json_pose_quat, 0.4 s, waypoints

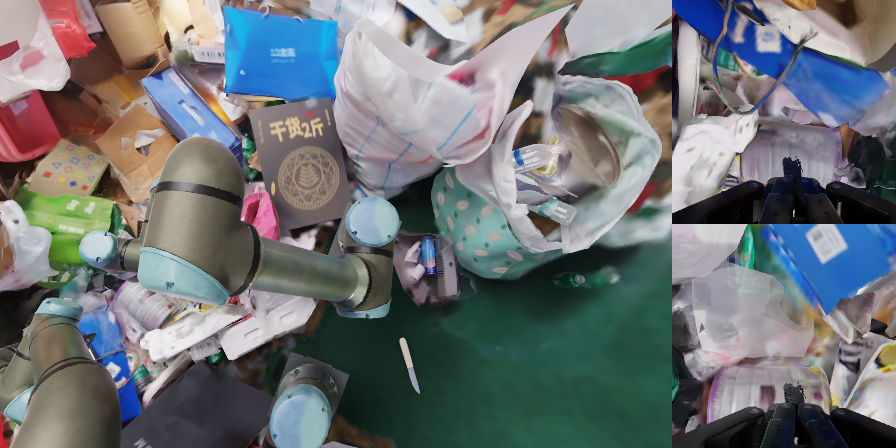R 537 97 228, 3 16 -99, -97 24 1, 1. L 604 295 276, -7 -22 -97, 97 -23 -2, 0. Camera 12 -14 1308, 8 -21 -98, -94 -35 0
{"right": {"position": [0.537, 0.097, 0.228], "rotation": [0.060, -0.614, 0.785, 0.055], "gripper": 0.001}, "left": {"position": [0.604, 0.295, 0.276], "rotation": [0.065, 0.779, 0.616, -0.097], "gripper": 0.000}}

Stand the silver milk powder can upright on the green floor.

{"right": {"position": [0.566, 0.113, 0.155], "rotation": [0.069, -0.607, 0.789, 0.065], "gripper": 0.000}, "left": {"position": [0.607, 0.280, 0.208], "rotation": [0.068, 0.803, 0.582, -0.107]}}
